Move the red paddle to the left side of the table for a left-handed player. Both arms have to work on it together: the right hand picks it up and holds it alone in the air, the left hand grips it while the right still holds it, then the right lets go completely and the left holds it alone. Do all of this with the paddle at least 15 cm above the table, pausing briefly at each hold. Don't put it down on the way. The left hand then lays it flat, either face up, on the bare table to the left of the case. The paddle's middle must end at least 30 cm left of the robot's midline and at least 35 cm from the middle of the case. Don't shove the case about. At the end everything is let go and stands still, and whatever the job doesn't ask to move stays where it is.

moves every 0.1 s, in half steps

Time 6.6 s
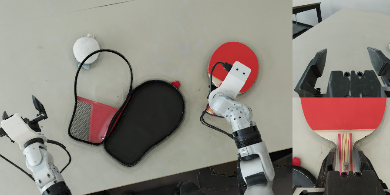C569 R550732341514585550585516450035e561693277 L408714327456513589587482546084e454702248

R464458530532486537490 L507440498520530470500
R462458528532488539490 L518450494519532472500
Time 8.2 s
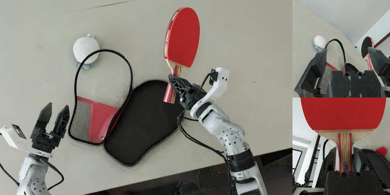C569 R514704342446525580559579515035e558704266 L442696319530485594566432468084e451705239

R456448479527488515490 L545490484507524479500
R453444474529488517490 L550490481507526479500
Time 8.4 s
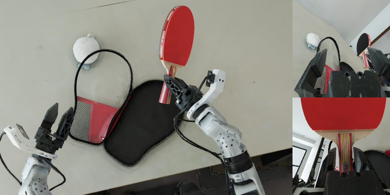C569 R509700340441515579554581524035e557705265 L447695318537481591559429461084e452705239

R455446473525488516490 L545490484507524481500
R458444469525488516490 L545490482507524479500
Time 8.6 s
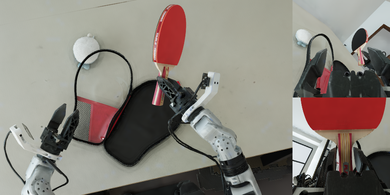C569 R505695337437507578549581532035e555706265 L451695317543477588552427456084e453706239

R457442467526486519490 L547490483508524477500
R455444466524486518490 L543492484507522479500
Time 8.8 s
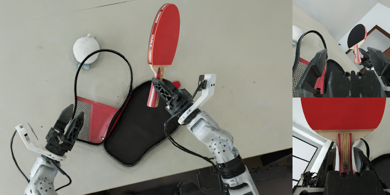C569 R501691334434499575543581539035e554706264 L455694316547473584544425451084e454706239

R458444463524486520490 L543490484507524479500
R457442459524486520490 L544490482507524479500
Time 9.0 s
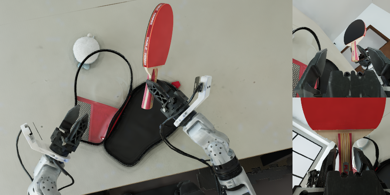C569 R497687332431491572537581546035e552707264 L459693314551468580537424446084e455707239

R458444459523488522490 L542492481505522479500
R457444457523488522490 L546490480506524477500
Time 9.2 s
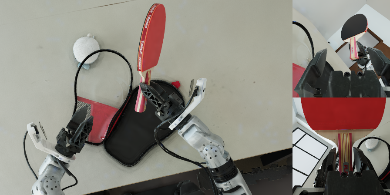C569 R493683328429483568530580552035e550707263 L463693313554464576529423443084e456707240

R459442455521486522490 L550490479507528473500
R468452463519488517490 L542490481506524477500
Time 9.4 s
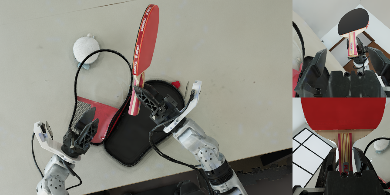C569 R490679325428475564524579557035e549708262 L467692311557459571519422440084e457708240

R478464472513492513490 L539492483504522476500
R484472480510496511490 L539490483504522476500
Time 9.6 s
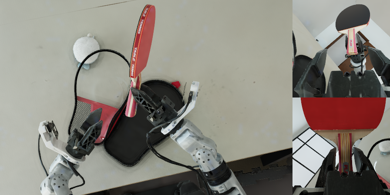C569 R489677324427472563522578559035e548708262 L470691311559456568513422438084e458708240

R488474481510496511490 L539490483504522476500
R493480486506498508490 L532494485503520480500
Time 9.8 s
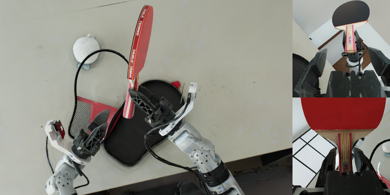C569 R487676322427469561519577561035e547708262 L474690309560451563502423437084e460709241

R498486491505498505490 L526492486502516482500
R499490494 L521494489502514484500
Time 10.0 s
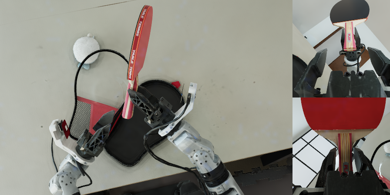C569 R487675322427468561518577562035e547708262 L477690308561448559496423436084e461709241

R501492496 L517492490501512486500
R499490496 L514494491501510488500
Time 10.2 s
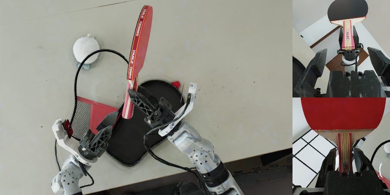C569 R487675322427468561518577562035e547708262 L478690307561446557492423436084e461709241

R499490496 L510494492500508490500
R501492496 L510494492500508490500
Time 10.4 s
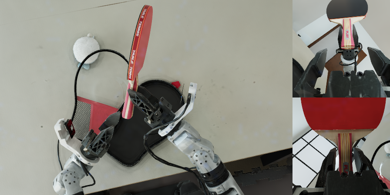C569 R487675322427468560518576562035e547708262 L479689307562445556489424436084e462709241

R501494496 L510494492501508488500
L510496494502506490500
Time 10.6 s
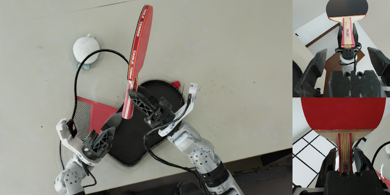C569 R487674321427467560517576563035e547708262 L480689306562443555486424436084e462709241

L505496495502504492500
hold
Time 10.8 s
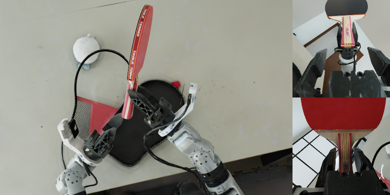C569 R487674321427467560517576563035e547708262 L481689306561442554485424436084e462709241

hold
hold
hold
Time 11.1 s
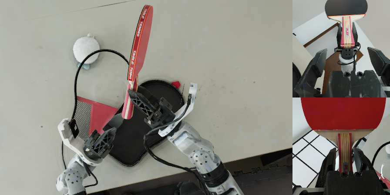C569 R487674321427467560517576563035e547708262 L481689306561442554484425436084e463709241

hold
hold
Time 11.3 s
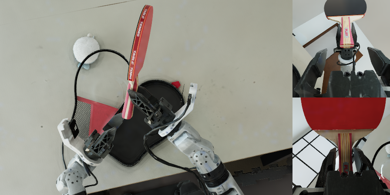C569 R487674321427467560517576563035e547708262 L481688306561441553484425436084e463709241

hold
hold
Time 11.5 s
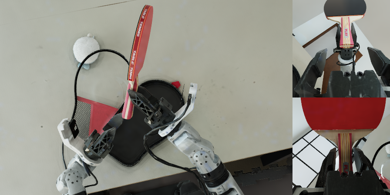C569 R487674321427467560517576563035e547708262 L481688306561441553484425436084e463709242

hold
L508490510500502502489
L516480518501502504489
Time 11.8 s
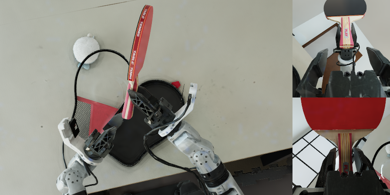C569 R487674321427467560517576563035e547708262 L482687307561441553483425436077e463709242

L529466532502504507477
L536458538502504507483
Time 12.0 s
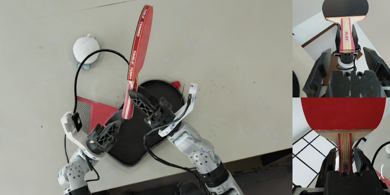C569 R487674321427467560517576563035e547708262 L483685309563442552484425436067e463708244

L532464530501502504485
L523478522500500502493
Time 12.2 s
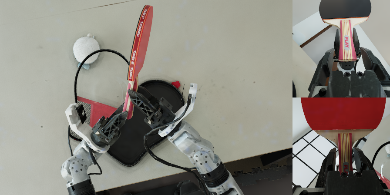C569 R487674321427467560517576563035e547708262 L487682312564443551484425436054e465707248

L512490511500498502460
L505492505501500502460
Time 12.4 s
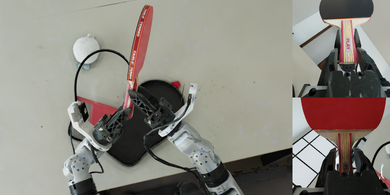C569 R487674321427467560517576563035e547708262 L488681313564443551484425436037e465707249

L500494502502500500461
L500496502502498500466
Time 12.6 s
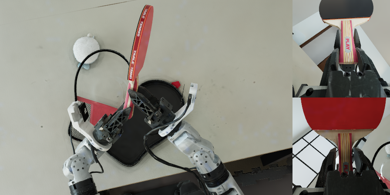C569 R487674321427467560517576563035e547708262 L488681313564443551484425436034e465707249

L500496502502498500466
L500496502502498500466
L500496500
hold
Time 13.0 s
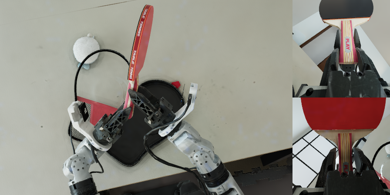C569 R487674321428466560517576563035e547708262 L488681313564443551484425436034e466707249

hold
hold
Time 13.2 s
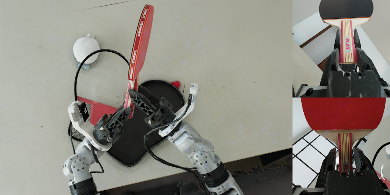C569 R487674321428466560517576563035e547708262 L488681313564443551484425436034e466707249

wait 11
R500502502500500500528
R500502502500500500528
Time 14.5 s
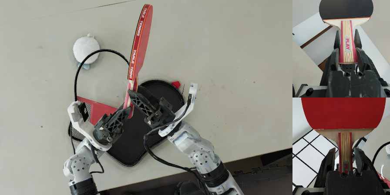C569 R487674321427467560517576563047e547708262 L488681313564443552485425435034e466707249

R500502502500500500524
R501498502500502502506 L503498497
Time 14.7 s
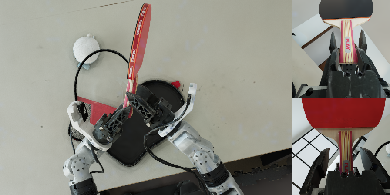C569 R487674321427467560517576563061e547708262 L488681314564443552486425435034e466707249

hold
hold
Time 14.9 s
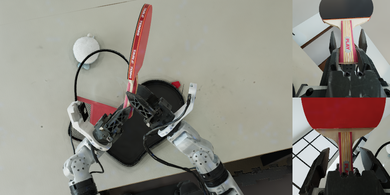C569 R487674321427466560517576563062e546708262 L488681313564443552485425436034e466707249

hold
hold
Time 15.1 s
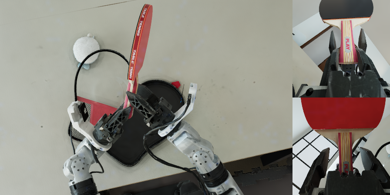C569 R487674321428466560517576563062e547708262 L488681313564443551485425435034e466707249

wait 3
R514506491
R527512482
